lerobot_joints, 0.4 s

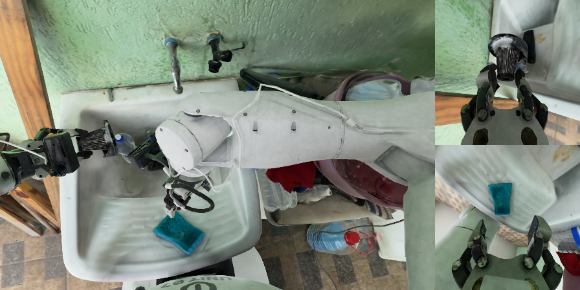R joints 2 -71 -11 -101 19 35 73, 254 16 370, -29 12 -95, 66 -69 -29, 93. L joints -47 -41 93 -115 41 16 27, 388 233 392, 49 -64 -59, -83 -16 -53, 36. Camera 186 3 984, 29 -10 -95, -8 -99 8
{"right_j1.pos": 2.2, "right_j2.pos": -71.3, "right_j3.pos": -10.9, "right_j4.pos": -100.7, "right_j5.pos": 19.2, "right_j6.pos": 35.2, "right_j7.pos": 73.4, "right_grip.pos": 77, "left_j1.pos": -46.8, "left_j2.pos": -41.3, "left_j3.pos": 93.0, "left_j4.pos": -115.5, "left_j5.pos": 41.5, "left_j6.pos": 16.3, "left_j7.pos": 26.8, "left_grip.pos": 30}

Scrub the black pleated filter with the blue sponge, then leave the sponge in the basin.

{"right_j1.pos": 0.8, "right_j2.pos": -74.9, "right_j3.pos": -15.3, "right_j4.pos": -97.9, "right_j5.pos": 22.5, "right_j6.pos": 33.4, "right_j7.pos": 70.4, "right_grip.pos": 77, "left_j1.pos": -47.4, "left_j2.pos": -36.9, "left_j3.pos": 90.8, "left_j4.pos": -115.0, "left_j5.pos": 28.1, "left_j6.pos": 5.4, "left_j7.pos": 27.3, "left_grip.pos": 0}
